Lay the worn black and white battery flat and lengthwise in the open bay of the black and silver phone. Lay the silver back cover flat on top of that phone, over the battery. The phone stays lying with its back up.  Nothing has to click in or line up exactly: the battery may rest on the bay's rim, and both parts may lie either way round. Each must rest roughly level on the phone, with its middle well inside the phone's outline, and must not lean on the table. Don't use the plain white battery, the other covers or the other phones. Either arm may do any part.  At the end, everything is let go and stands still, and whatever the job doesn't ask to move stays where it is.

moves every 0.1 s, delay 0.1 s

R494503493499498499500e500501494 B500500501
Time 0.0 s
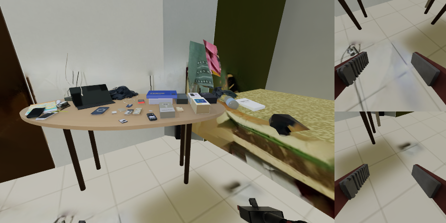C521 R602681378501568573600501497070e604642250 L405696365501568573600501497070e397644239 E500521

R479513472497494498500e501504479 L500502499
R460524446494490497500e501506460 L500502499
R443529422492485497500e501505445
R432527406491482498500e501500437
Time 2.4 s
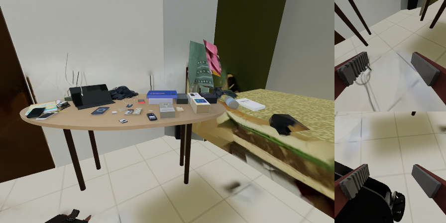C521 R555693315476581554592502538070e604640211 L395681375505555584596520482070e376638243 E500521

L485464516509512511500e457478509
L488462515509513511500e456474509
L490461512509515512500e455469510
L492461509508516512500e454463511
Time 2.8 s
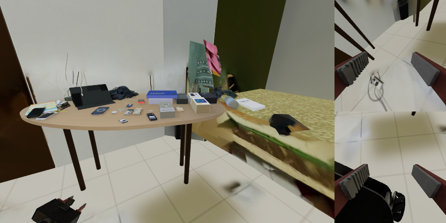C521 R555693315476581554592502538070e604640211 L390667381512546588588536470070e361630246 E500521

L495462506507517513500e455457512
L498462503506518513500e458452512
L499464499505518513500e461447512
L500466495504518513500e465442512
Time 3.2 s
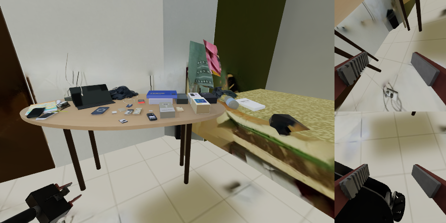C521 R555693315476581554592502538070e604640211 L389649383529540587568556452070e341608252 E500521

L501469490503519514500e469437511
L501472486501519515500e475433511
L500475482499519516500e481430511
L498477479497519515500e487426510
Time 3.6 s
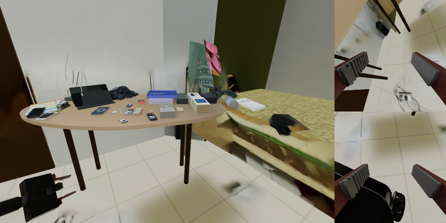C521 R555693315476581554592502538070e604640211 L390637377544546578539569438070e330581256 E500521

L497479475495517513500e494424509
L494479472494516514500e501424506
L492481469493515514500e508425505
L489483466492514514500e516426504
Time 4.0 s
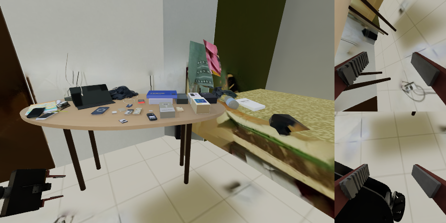C521 R555693315476581554592502538070e604640211 L388629365550561561508568427070e330550259 E500521

L487482465490511513500e523428503
L485481464490510514500e529431501
L484479463489509514500e535435500
L484477463489507513500e540440499
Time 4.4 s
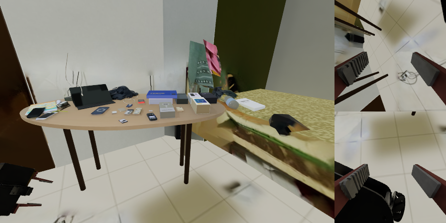C521 R555693315476581554592502538070e604640211 L383621350545578543484555418070e341521260 E500521

L484477463489506512500e545445498
L484475464489504512500e548450498
L486474464489502512500e551456497
L488473465489501511500e553462496
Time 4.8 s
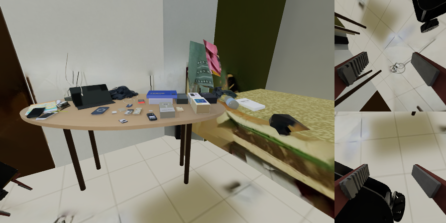C521 R555693315476581554592502538070e604640211 L376611334533591527469537412070e360500259 E500521

L489473467490500510500e553468496
L492473469491499510500e553473496
L494473470492498509500e553478495
L496474472492497508500e551483496
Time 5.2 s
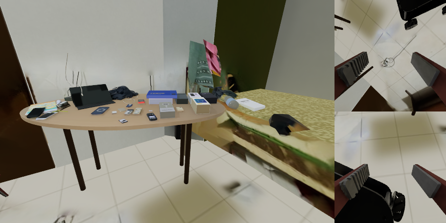C521 R555693315476581554592502538070e604640211 L373601322521597515466522408070e380489257 E500521

L498476474493497508500e548488496
L500478476494497507500e545491496
L501479479495496506500e542494497
L502481482496496506500e538497497
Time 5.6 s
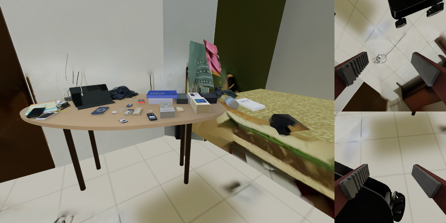C521 R555693315476581554592502538070e604640211 L372591310509599505470508405070e401483255 E500521

L503484484496497505500e534499497
L504487486497497504500e528500499
L504489489498497503500e524501498
L503491492498498502500e518501499
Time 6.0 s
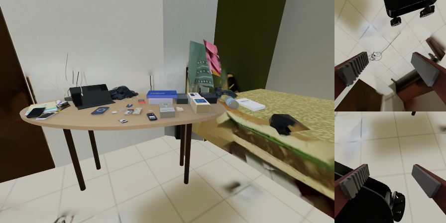C521 R555693315476581554592502538070e604640211 L373585305503600501473502404070e412483254 E500521

L502494494498499502500e513501500
L501497497e508501499
Le503500499
hold
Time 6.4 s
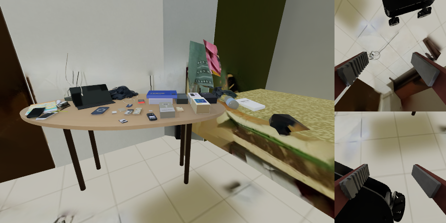C521 R555693315476581554592502538070e604640211 L374583303501600500474500403070e417483253 E502522

hold
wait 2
E737536
E737536
E695515
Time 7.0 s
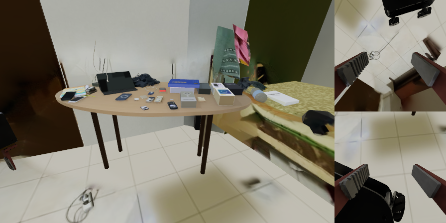C525 R564693307484581557597502525070e599639197 L384582319501600499461500408070e420482265 E518526

E624501
E553500
E511500
hold
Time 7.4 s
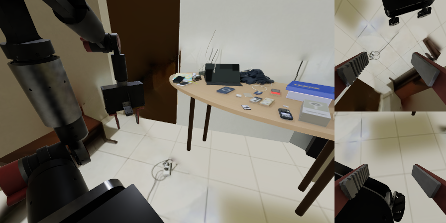C528 R589691252523581554591502459070e548637145 L456581375500600499412500452070e450481310 E547528

hold
B505501495
B510503490
B514505486
B517506486
B518507483
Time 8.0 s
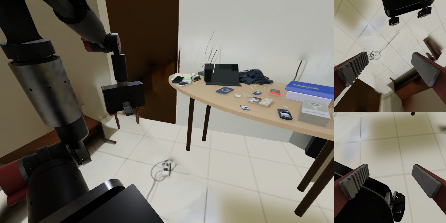C528 R595693251523581554591502459070e553639144 L462582374500600499412500452070e456482309 E547528

B518507482
B518507482
B518507482
B518506482
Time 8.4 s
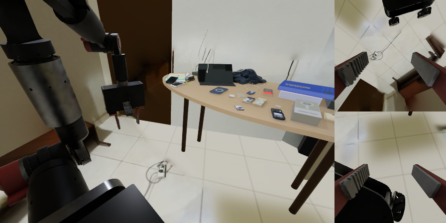C527 R593689252523581554591502459070e551636145 L460579375500600499412500452070e454479310 E547528

B518506483
B518506483
B518507483
B518507482
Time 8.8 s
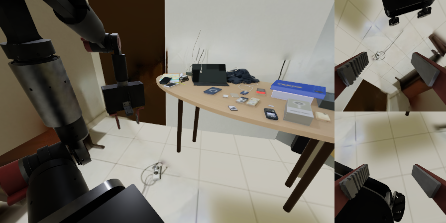C528 R593691252524581554591502458070e550638145 L461581375500600499412500453070e454481311 E547528

B518507482
B518507482
B518507482
B518507482
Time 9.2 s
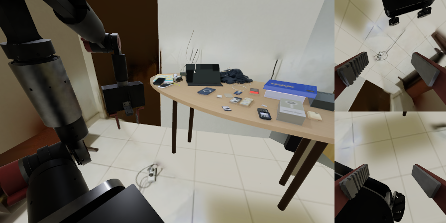C528 R594690251524581554591502458070e551637145 L462580376500600499411500453070e455480311 E547528

B518507482
B518507483
B518507483
B518507482
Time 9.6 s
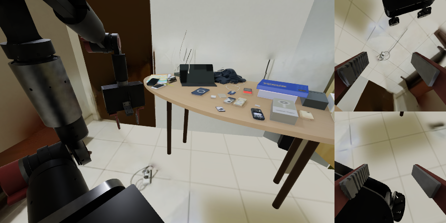C528 R596688247523581554591502459070e554635140 L463578370500600499412500452070e457478305 E547528

B518506482
B518506482
B518506482
B518507483
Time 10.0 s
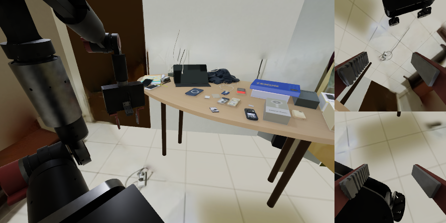C528 R595693250523581554591502459070e553640143 L462583373500600499412500452070e456483308 E547528

B518507483
B518507482
B518507482
B518507482
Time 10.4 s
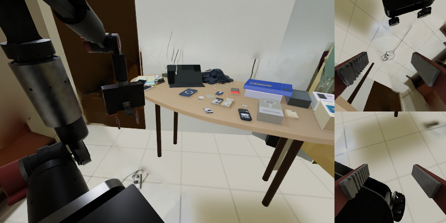C528 R596690252523581554591502458070e553637145 L463580375500600499412500453070e457480310 E547528

B518507482
B518507482
B518507483
B517507483
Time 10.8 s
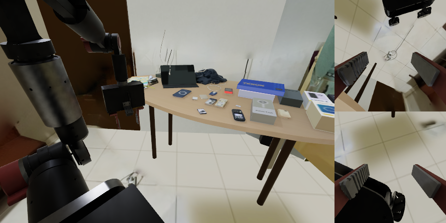C528 R598693253523581554591502459070e556640146 L464583376500600499412500452070e458483311 E547528

B517507482
B517507482
B518507482
B518507482
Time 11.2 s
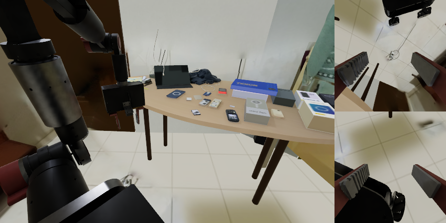C529 R594692250524581554591502458070e551639143 L463582374500600499411500453070e456482309 E547528

B518507482
B518507483
B518507483
B518507483
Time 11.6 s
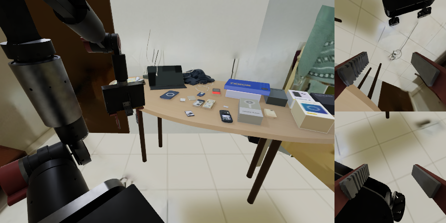C528 R594691250523581554591502459070e552637143 L462581373500600499412500453070e455480308 E547528

B518507482
B518507482
B518507482
B517507482
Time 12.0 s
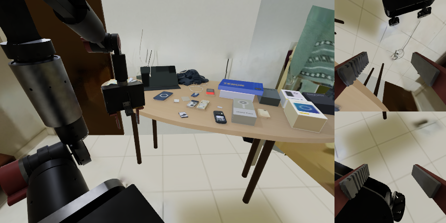C528 R594694248523581554591502459070e551641141 L461584372500600499412500453070e455484307 E547528

B517507482
B517507483
B518507483
B518507483
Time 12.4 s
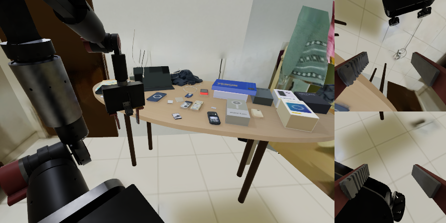C528 R594693250524581554591502458070e551639143 L462583374500600499412500453070e455482309 E547528

B518506482
B518506482
B518506482
B518506482
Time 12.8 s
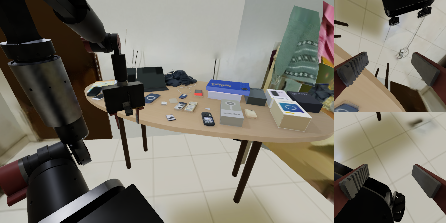C527 R592692250523581555591502459070e551639142 L459582372500600499412500452070e453482307 E547528

B518506482
B518506482
B518506482
B518506483
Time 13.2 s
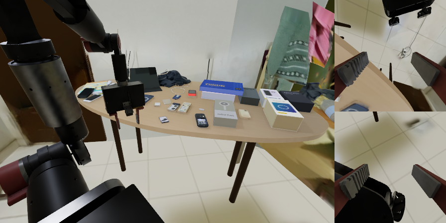C528 R595693253523581554591502459070e553640146 L462583376500600499412500453070e456483311 E547528

B519506483
B519505483
B519505482
B518505482
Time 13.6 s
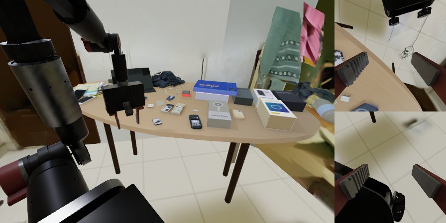C528 R594691252523581554591502459070e552638144 L461581374500600499412500452070e454481309 E547528

B518506482
B518506482
B518506482
B518506483
